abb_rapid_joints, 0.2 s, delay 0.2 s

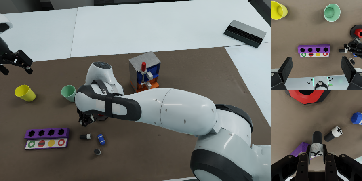R joints 36 41 15 -78 27 123 90, 424 237 81, -31 44 -84, -83 -56 2, 27. L joints -5 -1 0 -93 0 90 4, 546 406 345, -3 0 -100, -8 -100 1, 88. Camera 145 -5 810, 51 -5 -86, -10 -99 0
T_ROB_R: MoveAbsJ [36.2,41.3,14.7,-77.5,27.4,123.1,90.3], vmax, fine, tool0;
T_ROB_R: g_MoveTo 26.6;
T_ROB_L: MoveAbsJ [-5.3,-1.4,0.4,-92.6,-0.3,90.3,3.9], vmax, fine, tool0;
T_ROB_L: g_MoveTo 88.0;

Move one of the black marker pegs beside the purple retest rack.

T_ROB_R: MoveAbsJ [39.0,51.2,13.5,-64.3,24.8,121.1,92.0], vmax, fine, tool0;
T_ROB_R: g_MoveTo 0.0;
